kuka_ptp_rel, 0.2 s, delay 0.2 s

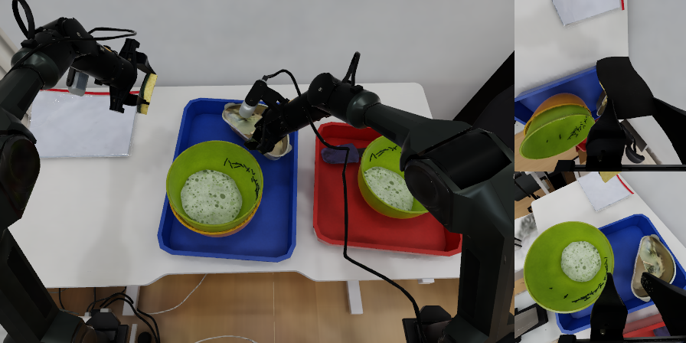R joints 26 125 -90 43 41 -66, 419 15 213, 15 58 -80, 91 -40 -12, 50. L joints 1 116 -97 -20 52 -63, 503 253 279, 36 -28 -89, 87 -23 43, 55. Camera 7 17 849, 45 -1 -89, -1 -100 0

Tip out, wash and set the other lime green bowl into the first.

R: PTP_REL {A1 1.03, A2 3.92, A3 -6.69, A4 1.11, A5 2.59, A6 -2.44}
R: GRIP(51.1)
L: GRIP(17.9)
